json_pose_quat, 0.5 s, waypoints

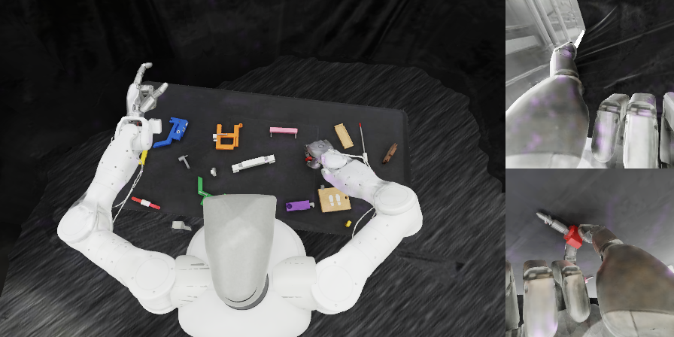R 482 -247 19, 3 12 -99, -100 -6 -3, 13, tips -41 -84 195, -40 -102 194, -24 -78 98, -3 -82 92, 18 -87 80. L 630 296 384, 60 -79 15, 80 57 -19, 95, tips -58 42 199, -60 154 197, -25 75 101, -5 78 96, 15 80 86. Camera 42 -27 1288, 30 1 -96, 2 -100 -1
{"right": {"position": [0.482, -0.247, 0.019], "rotation": [0.051, -0.727, 0.685, 0.030], "gripper": 0.013, "thumb": [-0.041, -0.084, 0.195], "index": [-0.040, -0.102, 0.194], "middle": [-0.024, -0.078, 0.098], "ring": [-0.003, -0.082, 0.092], "little": [0.018, -0.087, 0.080]}, "left": {"position": [0.630, 0.296, 0.384], "rotation": [0.645, 0.232, 0.608, -0.401], "gripper": 0.095, "thumb": [-0.058, 0.042, 0.199], "index": [-0.060, 0.154, 0.197], "middle": [-0.025, 0.075, 0.101], "ring": [-0.005, 0.078, 0.096], "little": [0.015, 0.080, 0.086]}}

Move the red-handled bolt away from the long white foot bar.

{"right": {"position": [0.481, -0.252, 0.022], "rotation": [0.051, -0.726, 0.685, 0.030], "gripper": 0.031, "thumb": [-0.045, -0.077, 0.198], "index": [-0.043, -0.112, 0.198]}, "left": {"position": [0.630, 0.296, 0.383]}}
